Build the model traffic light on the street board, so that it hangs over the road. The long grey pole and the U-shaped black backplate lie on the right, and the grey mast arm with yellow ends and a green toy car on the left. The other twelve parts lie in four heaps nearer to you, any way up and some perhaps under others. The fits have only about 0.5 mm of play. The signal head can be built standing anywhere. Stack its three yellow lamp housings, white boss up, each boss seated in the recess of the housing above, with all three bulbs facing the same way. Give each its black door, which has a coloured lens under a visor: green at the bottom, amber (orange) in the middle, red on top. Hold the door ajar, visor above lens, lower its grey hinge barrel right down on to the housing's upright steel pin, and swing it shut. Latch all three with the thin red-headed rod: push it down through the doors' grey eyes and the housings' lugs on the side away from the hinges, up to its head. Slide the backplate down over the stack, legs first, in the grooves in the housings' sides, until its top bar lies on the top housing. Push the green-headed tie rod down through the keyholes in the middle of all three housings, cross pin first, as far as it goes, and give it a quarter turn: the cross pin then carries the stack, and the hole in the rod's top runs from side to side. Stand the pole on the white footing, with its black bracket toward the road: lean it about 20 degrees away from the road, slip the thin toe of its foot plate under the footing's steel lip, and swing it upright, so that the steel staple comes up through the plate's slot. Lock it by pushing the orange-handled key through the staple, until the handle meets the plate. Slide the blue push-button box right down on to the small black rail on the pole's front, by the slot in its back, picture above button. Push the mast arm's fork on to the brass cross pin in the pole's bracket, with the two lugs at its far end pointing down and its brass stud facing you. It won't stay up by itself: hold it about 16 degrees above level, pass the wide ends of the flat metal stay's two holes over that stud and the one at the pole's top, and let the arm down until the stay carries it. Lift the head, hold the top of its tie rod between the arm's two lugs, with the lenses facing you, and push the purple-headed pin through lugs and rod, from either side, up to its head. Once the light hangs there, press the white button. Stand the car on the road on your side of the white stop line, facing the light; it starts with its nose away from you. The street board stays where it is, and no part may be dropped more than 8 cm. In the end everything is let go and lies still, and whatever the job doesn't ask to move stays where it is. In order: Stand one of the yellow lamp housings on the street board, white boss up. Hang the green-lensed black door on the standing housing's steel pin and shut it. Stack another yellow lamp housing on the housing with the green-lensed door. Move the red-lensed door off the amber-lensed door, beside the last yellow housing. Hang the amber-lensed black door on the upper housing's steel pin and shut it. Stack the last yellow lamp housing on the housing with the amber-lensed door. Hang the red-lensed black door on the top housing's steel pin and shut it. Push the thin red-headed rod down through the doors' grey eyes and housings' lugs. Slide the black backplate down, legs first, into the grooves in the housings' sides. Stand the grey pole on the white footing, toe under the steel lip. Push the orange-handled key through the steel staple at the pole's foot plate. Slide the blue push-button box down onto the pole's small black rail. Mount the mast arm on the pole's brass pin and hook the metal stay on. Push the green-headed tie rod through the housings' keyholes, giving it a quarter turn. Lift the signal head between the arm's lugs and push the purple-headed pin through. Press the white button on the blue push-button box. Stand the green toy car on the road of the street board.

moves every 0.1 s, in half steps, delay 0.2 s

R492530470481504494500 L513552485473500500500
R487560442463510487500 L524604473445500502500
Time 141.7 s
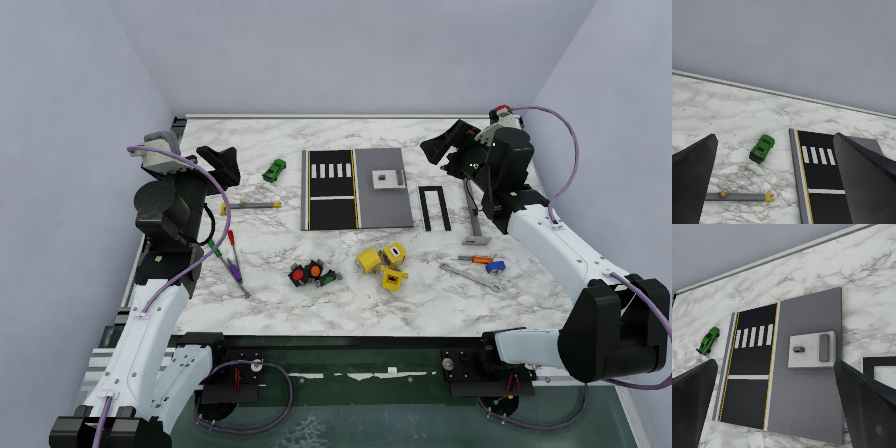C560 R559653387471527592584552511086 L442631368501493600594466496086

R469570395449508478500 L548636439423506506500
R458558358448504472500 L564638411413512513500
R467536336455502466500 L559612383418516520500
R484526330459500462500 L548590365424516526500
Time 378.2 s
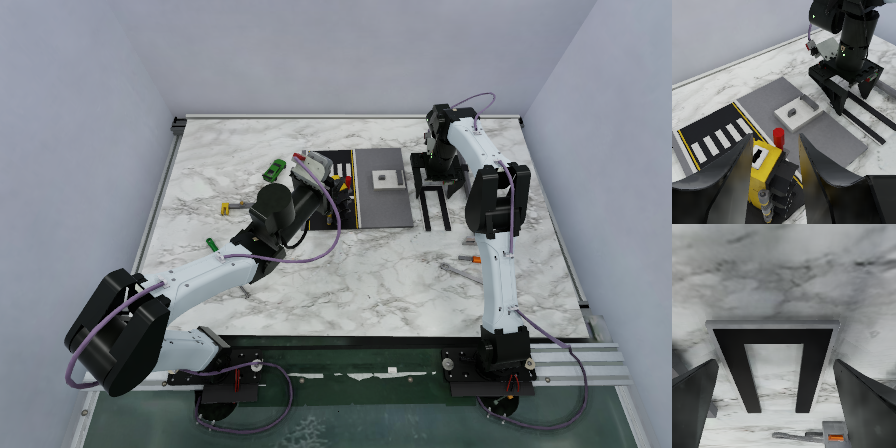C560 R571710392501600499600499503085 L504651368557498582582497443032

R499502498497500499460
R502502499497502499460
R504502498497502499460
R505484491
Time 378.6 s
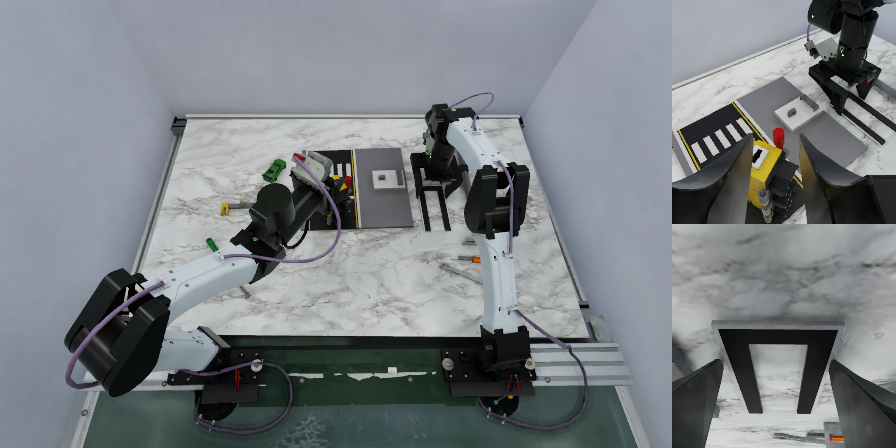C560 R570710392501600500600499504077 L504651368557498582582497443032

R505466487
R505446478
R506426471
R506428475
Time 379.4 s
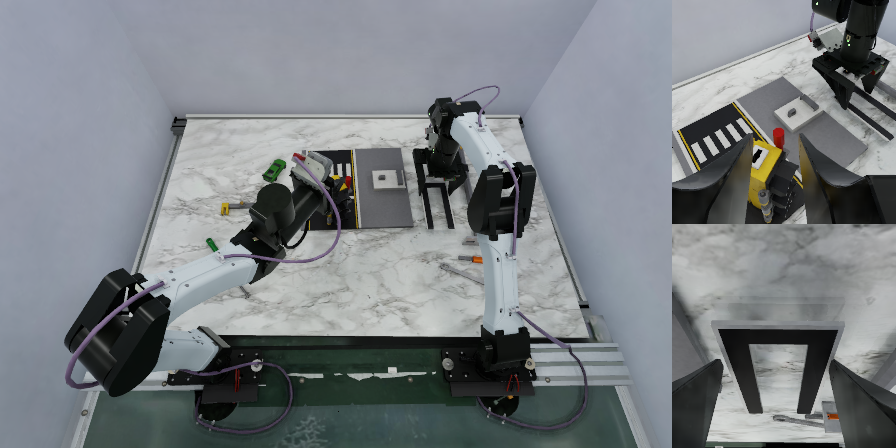C560 R571702390501600500600499504077 L504651368557498582582497443032

R504482489
R502482490
R502484495
R503486496
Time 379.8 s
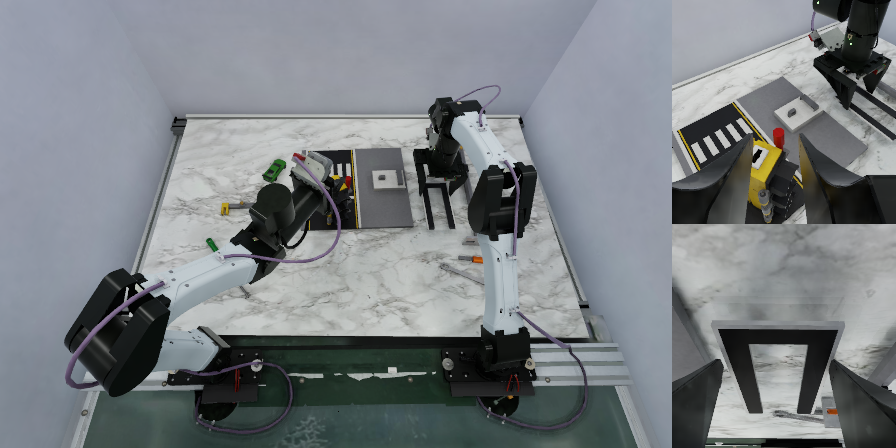C560 R571702389501600499600499504077 L504651368557498582582497443032

R501494497
hold
R502508499
R502508499
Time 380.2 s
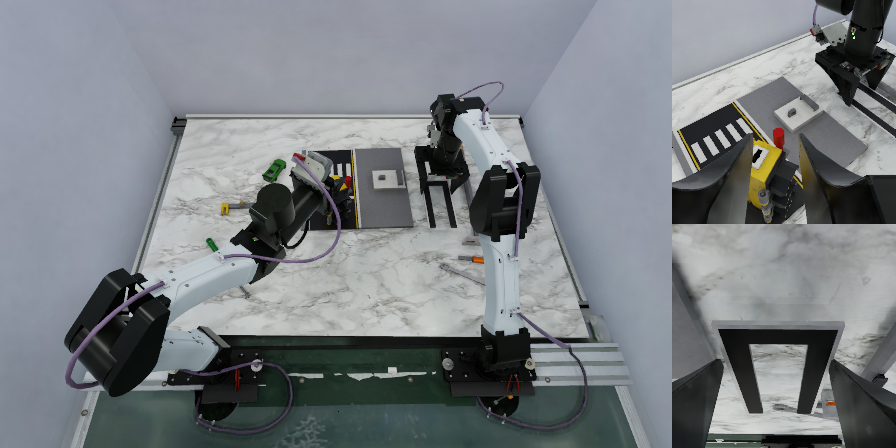C560 R571699389501600500600499504077 L504651368557498582582497443032

R502508499
R502508499
R502508499
R502508499
R502508499
R502508499
R497474490499498498490 L506504486492520493540
R494442478498496496490 L513508472485542483540
R477392489513490496490 L493516468475556476540
R461346506533486495490 L471518467468562471516
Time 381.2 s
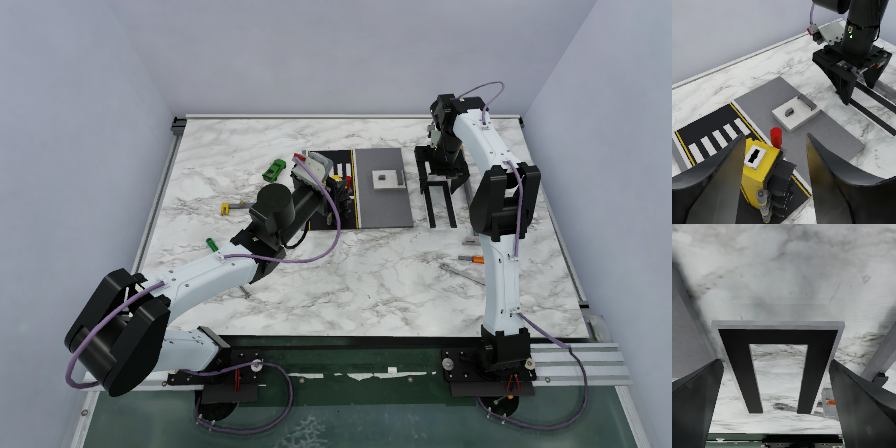C560 R571699388501600498600499504077 L504652367562499579579496438070

R433312522558480496490 L452514470465560468511
R417296525572476498490 L448512467463562469500
R405292524581474503490 L443520470459560471500
R401302530587476505490 L437524471454560474500
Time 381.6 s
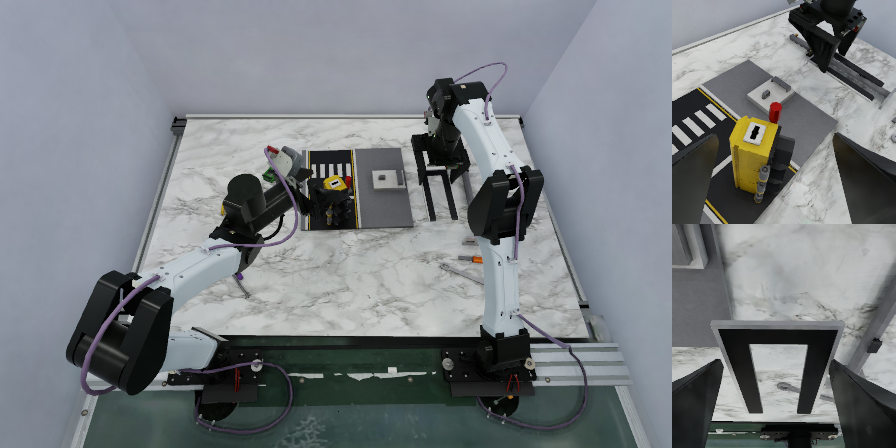C560 R563679387502599514599496511077 L494656368577502564563477426085

R393316536591476509490 L429524481454554474500
R384324541595478512490 L424514490456550474500
R371320541603478519490 L429504514468532480500
R361306539611478526490 L431502531478516486500
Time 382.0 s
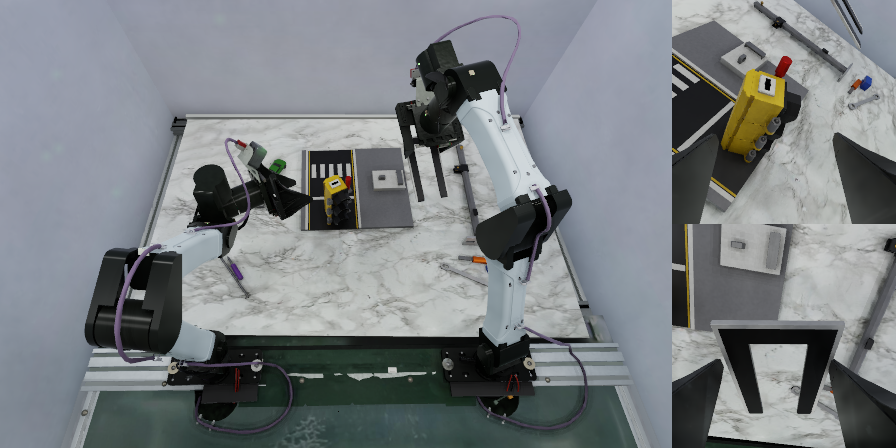C560 R548652387493586550597494523077 L481665368588505547543451425085

R361310525611478533490 L460490522489510492500
R361312516612480539490 L479484512496506495500
R378346510599482539490 L496482502498506496500
R390370507586486540490 L499480503
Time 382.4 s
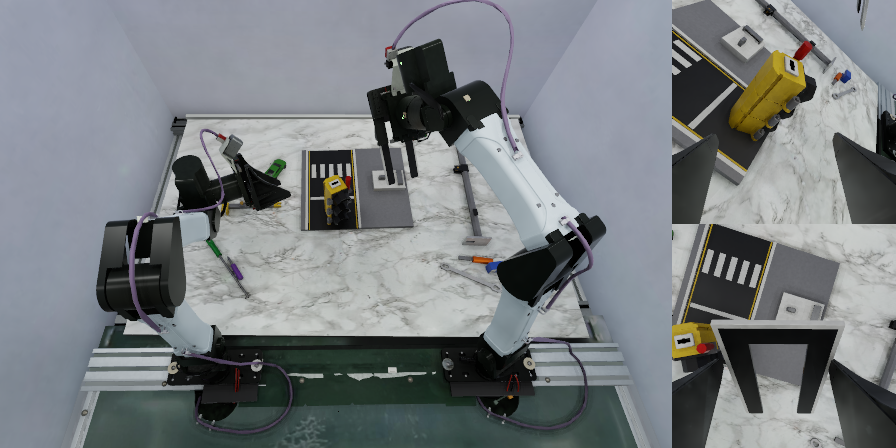C560 R528634384475558578594493535077 L472667372591505542537441428085

R409398509574490537490 L498480505
R421416507564492536490 L498482505
R435430503555492531490 L496486506
R443434501551494531490 L497492504
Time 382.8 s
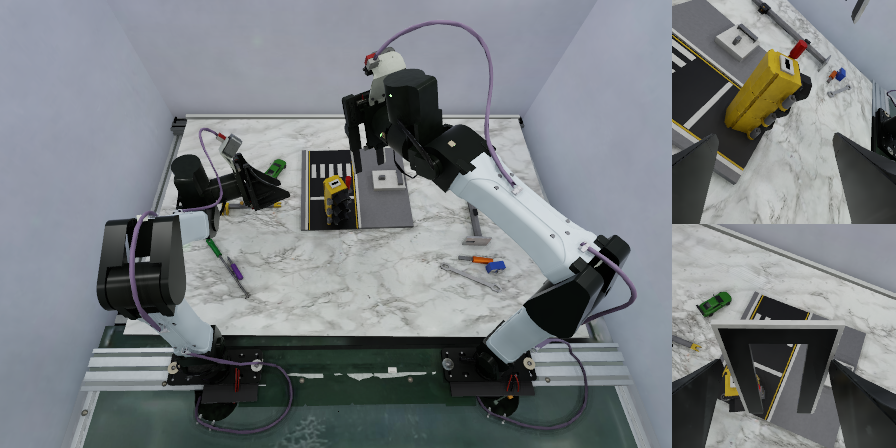C560 R513629381462532587591495542077 L472666372591504540535441427085

R453440499544496527490 L496496502
R459444498542496526490
R468450498538498524490
R472458498535498521490
